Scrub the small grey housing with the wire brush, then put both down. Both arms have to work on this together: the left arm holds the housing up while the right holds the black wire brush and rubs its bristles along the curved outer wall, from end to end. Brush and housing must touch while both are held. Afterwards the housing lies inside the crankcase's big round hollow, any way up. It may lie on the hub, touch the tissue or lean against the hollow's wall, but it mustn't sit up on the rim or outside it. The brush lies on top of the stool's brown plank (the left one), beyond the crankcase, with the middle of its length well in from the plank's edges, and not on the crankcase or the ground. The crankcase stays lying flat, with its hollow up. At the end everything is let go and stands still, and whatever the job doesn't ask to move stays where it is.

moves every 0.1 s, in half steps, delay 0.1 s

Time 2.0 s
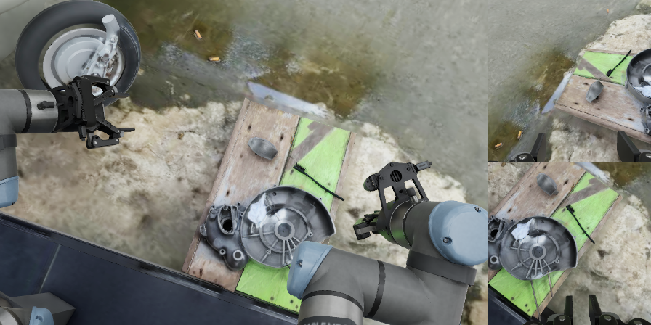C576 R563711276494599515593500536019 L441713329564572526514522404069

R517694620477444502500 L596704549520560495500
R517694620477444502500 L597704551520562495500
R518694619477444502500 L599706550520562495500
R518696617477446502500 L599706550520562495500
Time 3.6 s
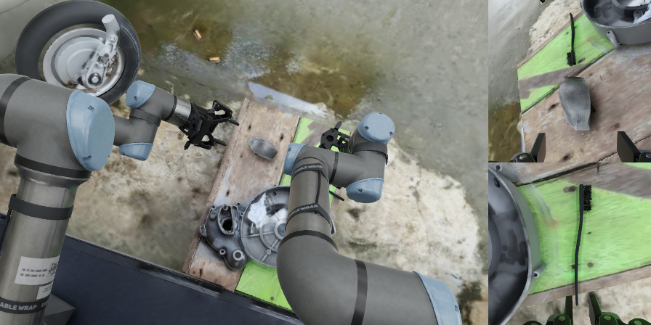C576 R567802311493598483554518582019 L492800345574567489448545427069

R495574489 L555554491
R497548493 L534534493
R497528497 L520520495
R497516499 L512512497
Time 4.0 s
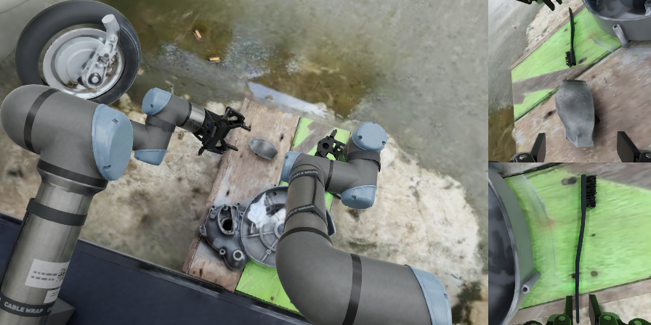C576 R567812309493598483554518583019 L500807344574567489448545428069

R497508499 L506506499
R498504501 L504504498
L502504499
hold
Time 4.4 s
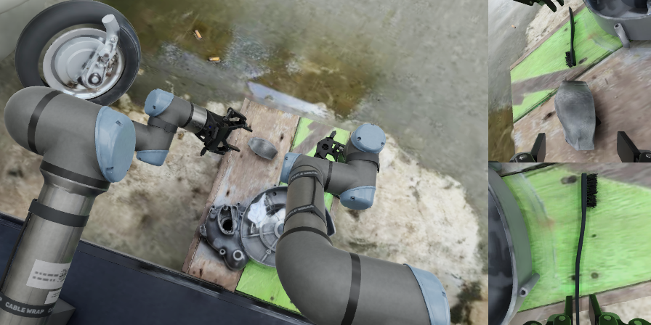C576 R567813309493598483554518583019 L501808344574567489448545428069

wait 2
R497510499 L510508498
R497518497 L518514496500502500500
R495536494 L541530493500504500500
R493552490 L559544489500506500500
R494558487 L565552488
R495558489 L567554488
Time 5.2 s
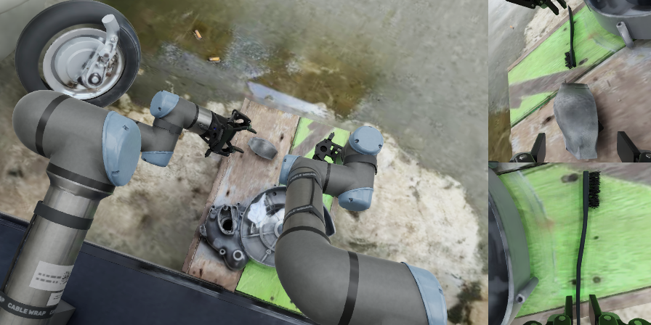C576 R566817309493598483553518583019 L505811343574566488447546428069

R496548491 L554546489
R497538493 L542538492
R498526496 L528526494
R498516496 L516516497
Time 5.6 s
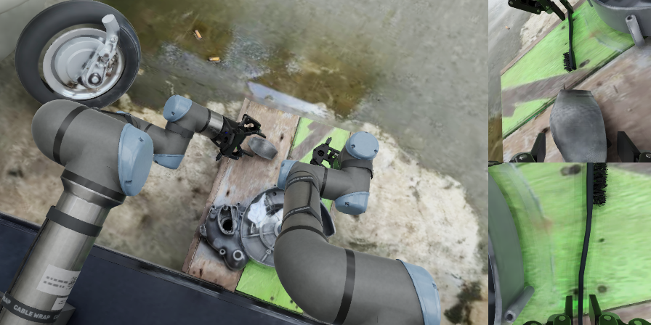C576 R565823308493598483553518583019 L512816342574567487446545429069

R499508498 L508508499
L504504498
hold
hold
